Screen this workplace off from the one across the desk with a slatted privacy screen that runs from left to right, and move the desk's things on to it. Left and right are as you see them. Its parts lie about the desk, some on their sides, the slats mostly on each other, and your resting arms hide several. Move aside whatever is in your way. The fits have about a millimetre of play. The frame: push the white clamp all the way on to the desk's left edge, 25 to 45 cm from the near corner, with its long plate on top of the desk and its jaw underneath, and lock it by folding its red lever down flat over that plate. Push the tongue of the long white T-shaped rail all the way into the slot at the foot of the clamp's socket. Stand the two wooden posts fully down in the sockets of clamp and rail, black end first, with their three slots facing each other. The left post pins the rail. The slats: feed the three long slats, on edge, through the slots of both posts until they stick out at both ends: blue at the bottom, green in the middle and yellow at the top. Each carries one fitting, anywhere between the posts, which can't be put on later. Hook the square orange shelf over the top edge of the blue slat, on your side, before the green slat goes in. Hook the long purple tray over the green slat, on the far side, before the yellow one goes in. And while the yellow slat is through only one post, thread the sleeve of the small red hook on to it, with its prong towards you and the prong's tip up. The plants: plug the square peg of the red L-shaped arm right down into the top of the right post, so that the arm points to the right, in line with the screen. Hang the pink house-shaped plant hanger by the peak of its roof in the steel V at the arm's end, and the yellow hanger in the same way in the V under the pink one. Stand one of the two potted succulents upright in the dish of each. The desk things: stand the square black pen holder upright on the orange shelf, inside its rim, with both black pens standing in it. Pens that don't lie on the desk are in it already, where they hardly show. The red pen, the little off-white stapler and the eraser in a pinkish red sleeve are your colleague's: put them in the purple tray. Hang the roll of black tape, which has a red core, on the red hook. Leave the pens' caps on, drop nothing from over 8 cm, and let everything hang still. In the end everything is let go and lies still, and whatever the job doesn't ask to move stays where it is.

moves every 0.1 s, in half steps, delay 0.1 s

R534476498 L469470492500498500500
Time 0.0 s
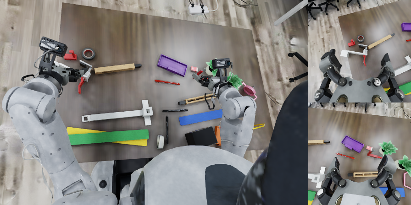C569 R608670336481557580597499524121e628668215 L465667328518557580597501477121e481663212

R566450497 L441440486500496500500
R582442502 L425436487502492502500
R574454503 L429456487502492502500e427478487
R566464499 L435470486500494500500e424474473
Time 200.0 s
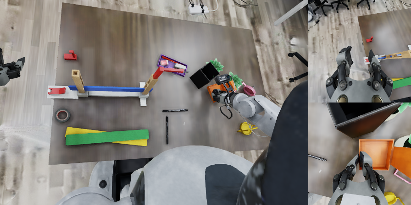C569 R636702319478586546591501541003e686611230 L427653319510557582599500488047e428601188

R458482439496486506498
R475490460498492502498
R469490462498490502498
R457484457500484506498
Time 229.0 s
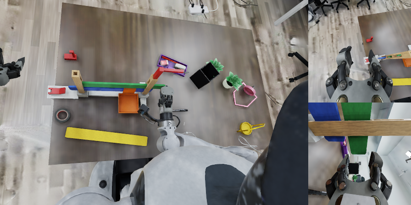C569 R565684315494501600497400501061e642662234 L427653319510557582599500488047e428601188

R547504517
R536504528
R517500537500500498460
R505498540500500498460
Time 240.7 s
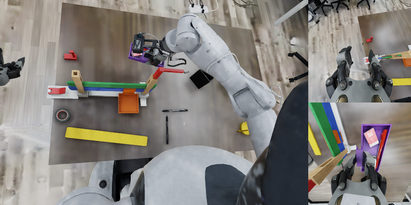C569 R536672340467594500509503600018e618618288 L427653319510557582599500488047e428601188

R459480481502494500490
R450482471500492498490
R435476460500490498490e462466507
R454482473502492500490e476464508
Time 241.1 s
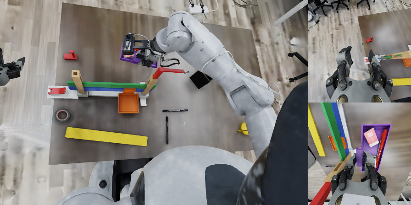C569 R526668334467594498504504600018e613614289 L427653319510557582599500488047e428601188

R464486478504492496490
R456490467502492496490
R439486452502490496490
R460490467502492496490e470472500
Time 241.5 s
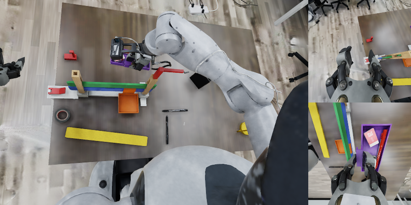C569 R517666327469595497498502600018e606609289 L427653319510557582599500488047e428601188

R461502465502492496490e470472500
R466512466503494492490
R459514457502492494490
R465510462502494494490
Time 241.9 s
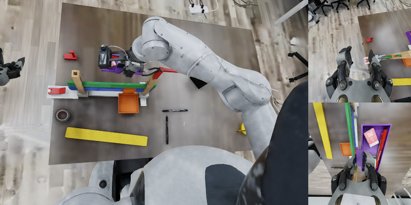C569 R510667320472596497494501600018e601606289 L427653319510557582599500488047e428601188

R483508481e480482497
R491514487e492482501
R500518496
R497522490
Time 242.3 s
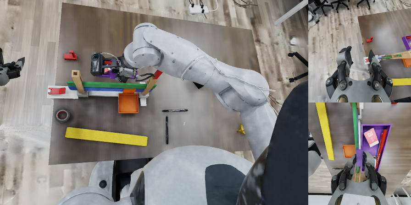C569 R508670317474597498493501600018e598605288 L427653319510557582599500488047e428601188

R497520490
R497516492502498498490
R497514492e496492500
R495514492e496490500
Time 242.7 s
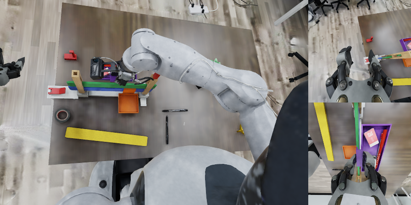C569 R507674315475597498493500600018e597605288 L427653319510557582599500488047e428601188

R498512496
R498508496
R498504496
R498502498
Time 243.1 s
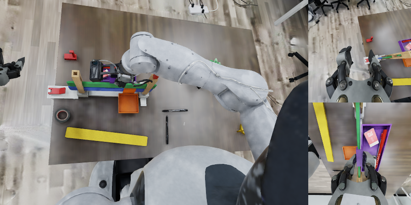C569 R507675315475597498493500600018e597605288 L427653319510557582599500488047e428601188

R498502498
hold
R500510498
R500518498
R500520498
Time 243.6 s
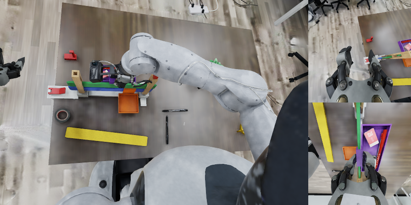C569 R507677314475597498492500600018e597605288 L427653319510557582599500488047e428601188

R500516500
R500516500
R498516500
R498512500
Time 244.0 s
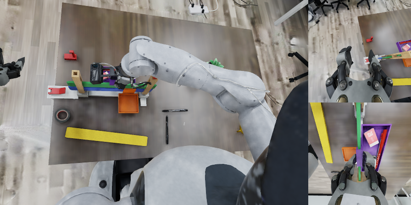C569 R507680314475597498493500600018e597607288 L427653319510557582599500488047e428601188

R498512498
R500514498
R500516498
R500510500
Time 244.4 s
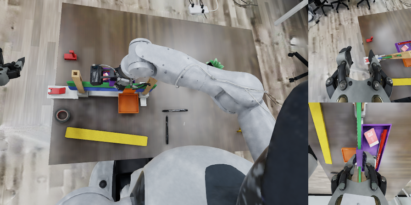C569 R507682314475597498492500600018e596608288 L427653319510557582599500488047e428601188

R500504500
hold
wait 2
R498502500500500498514
R498502500500500498514
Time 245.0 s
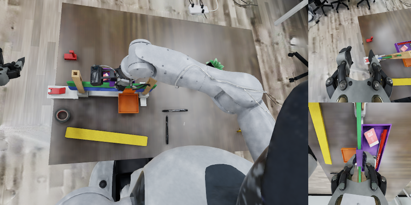C569 R507683314475597498493500600024e596608288 L427653319510557582599500488047e428601188

R500502498500500500512
hold
hold
hold
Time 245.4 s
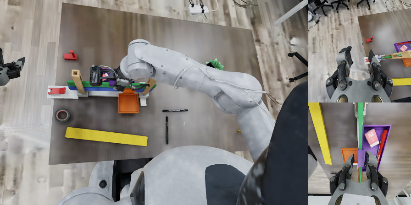C569 R507683314475597498492500600031e596608288 L427653319510557582599500488047e428601188

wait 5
R504484502
R508470501
R510450503
R514442503
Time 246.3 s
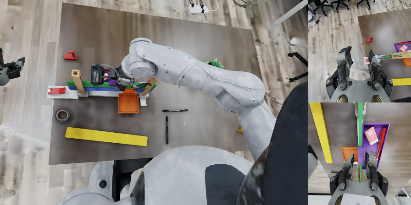C569 R509677314475597498492500600031e599606289 L427653319510557582599500488047e428601188

R521456479502502494500
R527476452501506490500
R528502436501504490500
R532522442501504490500
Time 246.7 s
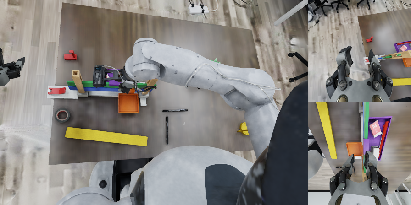C569 R513673306480598500497500600031e602602290 L427653319510557582599500488047e428601188

R536534443501504488500e514486503
R523522462499500492500e506480502
R524520464502500494500
R529526456502504494500
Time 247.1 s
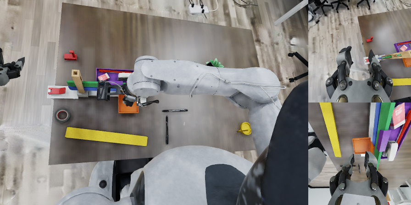C569 R518678298486599501500499600031e605601290 L427653319510557582599500488047e428601188

R534536441501502492500
R521524462
R523522460500500494500e502490502
R531528454500504494500e504490502
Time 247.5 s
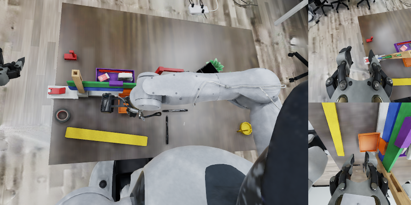C569 R524684288490599502502499600031e606602290 L427653319510557582599500488047e428601188

R536532443499502492500
R523520462
R523522462498500496540
R531528456500504496540
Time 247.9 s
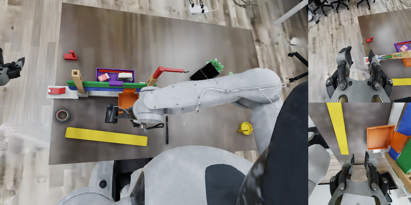C569 R529689280494600502503498600043e607602290 L427653319510557582599500488047e428601188

R538534441500502494532
R525520460498500496513
R525522460
R531528456500504498500
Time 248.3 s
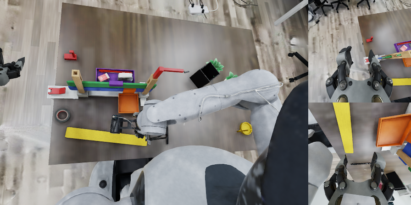C569 R535694271496600502505498600075e608605290 L427653319510557582599500488047e428601188

R538532445498502494500e502514498
R525522462
R518522471498500498500
R514524475
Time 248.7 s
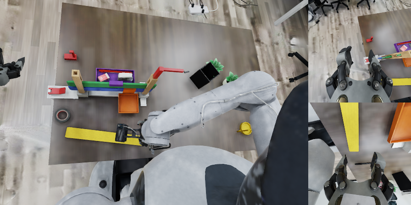C569 R540700263498600501507499600075e609607290 L427653319510557582599500488047e428601188

R516526477498502498500
R513520483
R509516485
R507512489
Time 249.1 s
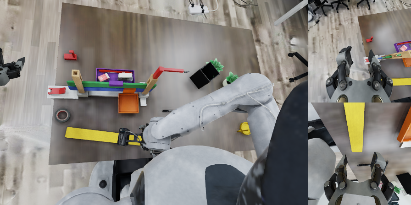C569 R543704259499600500508500600075e609610290 L427653319510557582599500488047e428601188

R507512489500500498500
R507510491
R505510490
R505510490
